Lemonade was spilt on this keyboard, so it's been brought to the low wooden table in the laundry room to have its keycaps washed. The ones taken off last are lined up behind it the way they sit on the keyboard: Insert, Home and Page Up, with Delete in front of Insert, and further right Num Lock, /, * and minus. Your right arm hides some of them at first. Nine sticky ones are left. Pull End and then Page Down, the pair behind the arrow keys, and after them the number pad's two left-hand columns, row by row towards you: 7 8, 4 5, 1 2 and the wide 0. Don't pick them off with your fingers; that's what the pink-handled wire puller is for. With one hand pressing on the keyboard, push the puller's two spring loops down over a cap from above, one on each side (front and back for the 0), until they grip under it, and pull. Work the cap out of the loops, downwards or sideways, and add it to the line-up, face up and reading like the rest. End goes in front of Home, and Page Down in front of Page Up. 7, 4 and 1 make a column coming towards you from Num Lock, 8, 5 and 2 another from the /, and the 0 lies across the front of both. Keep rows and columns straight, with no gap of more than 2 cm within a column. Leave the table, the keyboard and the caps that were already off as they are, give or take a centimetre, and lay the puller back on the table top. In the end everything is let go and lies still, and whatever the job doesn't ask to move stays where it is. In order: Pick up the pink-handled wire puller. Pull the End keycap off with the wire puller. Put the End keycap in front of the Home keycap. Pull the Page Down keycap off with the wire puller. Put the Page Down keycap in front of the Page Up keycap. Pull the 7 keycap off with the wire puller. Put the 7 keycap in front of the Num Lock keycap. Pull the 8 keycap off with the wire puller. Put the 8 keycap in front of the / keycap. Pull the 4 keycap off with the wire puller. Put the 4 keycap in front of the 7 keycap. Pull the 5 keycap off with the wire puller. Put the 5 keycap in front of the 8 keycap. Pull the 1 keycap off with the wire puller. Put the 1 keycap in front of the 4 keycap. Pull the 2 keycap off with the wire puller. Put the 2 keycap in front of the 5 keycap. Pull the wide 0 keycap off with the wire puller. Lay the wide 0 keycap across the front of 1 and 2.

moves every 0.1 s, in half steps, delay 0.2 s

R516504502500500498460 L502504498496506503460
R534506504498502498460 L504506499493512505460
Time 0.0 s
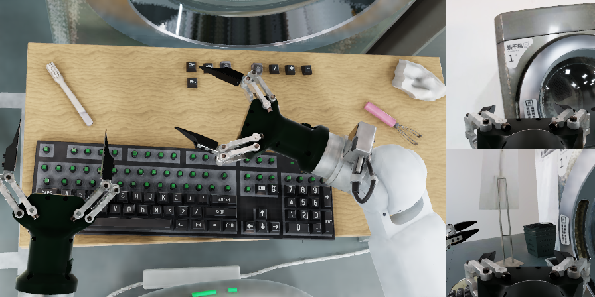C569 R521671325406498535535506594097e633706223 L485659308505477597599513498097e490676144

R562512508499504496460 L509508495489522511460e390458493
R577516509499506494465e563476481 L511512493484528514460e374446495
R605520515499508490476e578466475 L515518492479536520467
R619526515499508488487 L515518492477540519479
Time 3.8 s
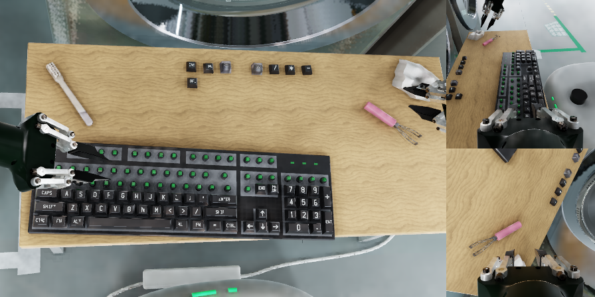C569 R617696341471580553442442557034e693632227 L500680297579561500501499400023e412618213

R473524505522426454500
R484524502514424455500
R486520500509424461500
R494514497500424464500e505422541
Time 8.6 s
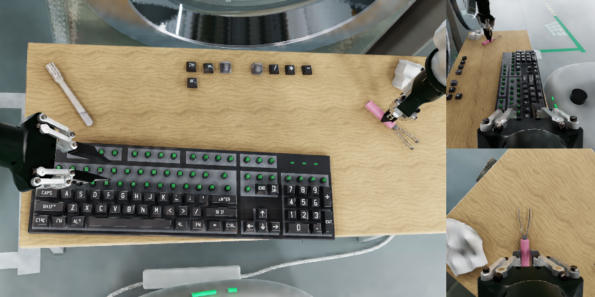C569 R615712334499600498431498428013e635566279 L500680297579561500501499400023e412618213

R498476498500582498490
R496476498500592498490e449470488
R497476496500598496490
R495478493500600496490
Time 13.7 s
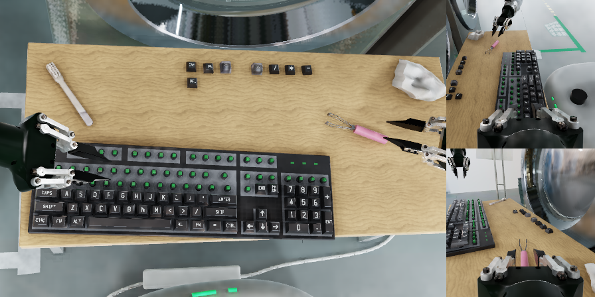C569 R610702328409527530531501595029e689612245 L500680297579561500501499400023e412618213

hold
hold
hold
hold
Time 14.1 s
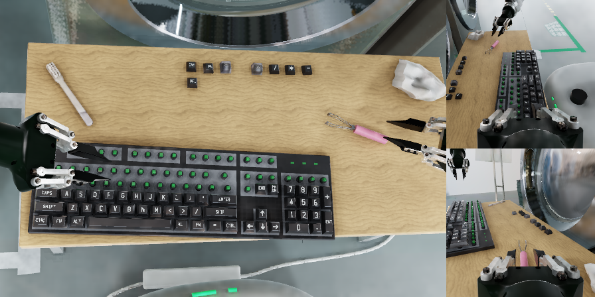C569 R610702328409526531532500595029e690614244 L500680297579561500501499400023e412618213

R494504501
R485506504
R477508507e499510508
R469510508e499514510
R468512512
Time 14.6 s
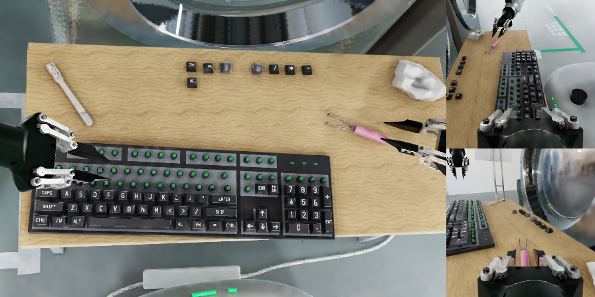C569 R610703328409527531532500595029e689614245 L500680297579561500501499400023e412618213

R466518512
R473524509
R481526506e494520517
R491522505e502524500
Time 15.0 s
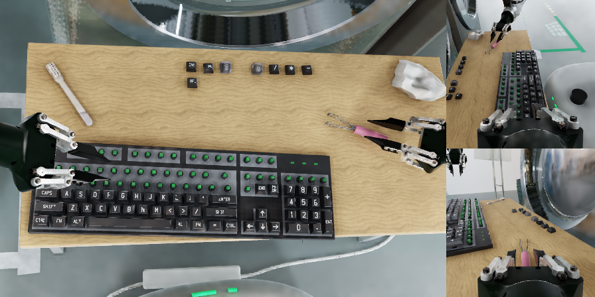C569 R603707330409526531532500595029e688616250 L500680297579561500501499400023e412618213

R497510508
R501504508
R500502504
R498500504502500500471e506512487
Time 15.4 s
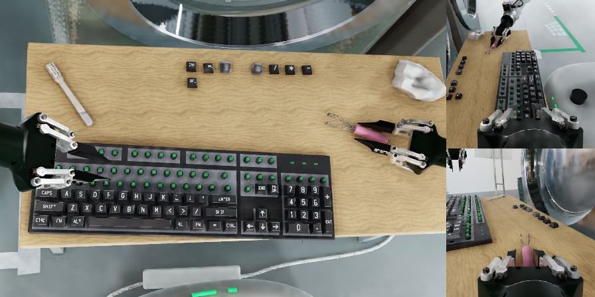C569 R602711330408526530532501595029e687620252 L500680297579561500501499400023e412618213

R498500504502500500471e506516485
R501496506502502500481
R501496504500502500488
R500500500500500500488
